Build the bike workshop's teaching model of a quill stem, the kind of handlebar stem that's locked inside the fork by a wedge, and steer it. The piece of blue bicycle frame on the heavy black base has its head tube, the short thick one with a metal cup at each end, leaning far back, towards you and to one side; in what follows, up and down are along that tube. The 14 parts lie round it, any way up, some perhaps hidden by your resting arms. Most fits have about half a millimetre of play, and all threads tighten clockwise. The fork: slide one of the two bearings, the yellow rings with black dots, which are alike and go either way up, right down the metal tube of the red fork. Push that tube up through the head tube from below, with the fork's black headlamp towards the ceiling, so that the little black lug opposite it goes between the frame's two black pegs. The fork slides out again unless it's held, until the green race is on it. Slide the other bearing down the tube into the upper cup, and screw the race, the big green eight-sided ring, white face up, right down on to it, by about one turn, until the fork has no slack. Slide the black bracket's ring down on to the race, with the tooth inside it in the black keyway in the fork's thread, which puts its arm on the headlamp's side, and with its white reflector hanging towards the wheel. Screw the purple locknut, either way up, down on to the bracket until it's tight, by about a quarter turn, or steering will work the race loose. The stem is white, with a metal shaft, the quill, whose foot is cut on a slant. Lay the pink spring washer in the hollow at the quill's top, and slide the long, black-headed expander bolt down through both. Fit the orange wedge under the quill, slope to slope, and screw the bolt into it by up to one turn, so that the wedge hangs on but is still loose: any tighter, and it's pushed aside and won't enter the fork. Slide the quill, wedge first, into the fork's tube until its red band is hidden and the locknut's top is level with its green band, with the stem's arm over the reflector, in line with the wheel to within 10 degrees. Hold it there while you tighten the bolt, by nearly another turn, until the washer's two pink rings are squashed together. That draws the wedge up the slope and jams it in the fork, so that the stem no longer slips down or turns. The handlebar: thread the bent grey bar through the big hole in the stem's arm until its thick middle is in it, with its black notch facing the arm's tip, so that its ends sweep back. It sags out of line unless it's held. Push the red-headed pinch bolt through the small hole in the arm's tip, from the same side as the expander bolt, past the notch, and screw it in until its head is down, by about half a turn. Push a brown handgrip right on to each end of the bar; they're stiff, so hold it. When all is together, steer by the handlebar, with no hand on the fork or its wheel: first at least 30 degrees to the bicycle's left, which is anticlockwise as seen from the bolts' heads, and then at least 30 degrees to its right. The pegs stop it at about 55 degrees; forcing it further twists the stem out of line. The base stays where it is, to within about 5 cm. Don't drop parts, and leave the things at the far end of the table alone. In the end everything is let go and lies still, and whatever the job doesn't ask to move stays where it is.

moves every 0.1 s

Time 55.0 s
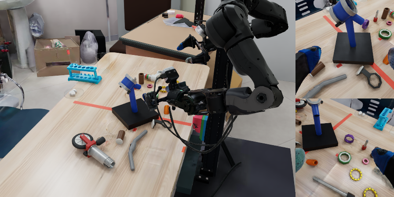C533 R533636551406524475471486595093e625598544 L505645483444531577582508557093e576606419

R497500503499505496500 L496499495498495497500
R493500506498509493500 L491497489496491495500
R489497507497514491500 L486493483495485493500
R486497510497518488500e498505494 L483493480494482491500
R484494510497519488500e495510496 L483491479494482490500
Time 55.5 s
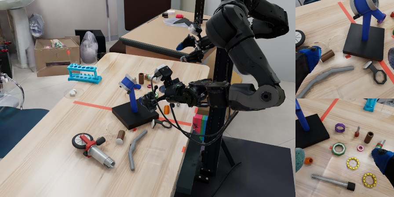C533 R529638555409541495492494600093e624601541 L500644477435545561569502572093e578606421

R484494507496517488500 L483490479493482490500
R484494508496518488500 L482490479493481491500
R484494509496518488500 L481488480494481491500
R484493507496515491500 L483489483495484492500
R486493506497513493500 L484489485496486494500
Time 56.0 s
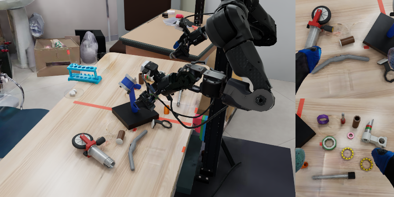C533 R522637560424562518522498598093e616611541 L494641467431564533544501590093e575611423

R490495504498510494500 L488492489497490496500
R492495502498507497500 L491493492498493498500
R495497500499503499500 L495495495498496500500
R497498500 L497497498
R499498500 L499498499
